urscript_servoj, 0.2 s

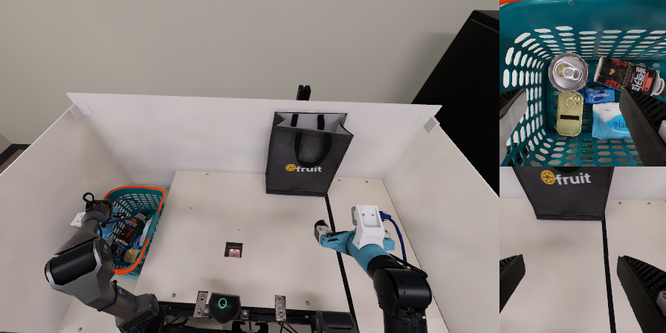R joints -1 41 -67 0 71 0, 205 -286 334, 76 1 -65, 1 -100 0, 94. L joints 31 96 -59 25 48 -71, 245 531 59, 0 37 -93, 100 -2 -1, 94. Camera -66 -39 886, 65 3 -76, 5 -100 1
servoj([-0.0119, 0.7184, -1.1663, 0.0044, 1.2371, 0.0061]) # right
rq_move(0) # right
servoj([0.5430, 1.6808, -1.0241, 0.4321, 0.8345, -1.2422]) # left
rq_move(0) # left

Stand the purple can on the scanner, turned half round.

servoj([0.5575, 1.7019, -1.0166, 0.4457, 0.8256, -1.2829]) # left
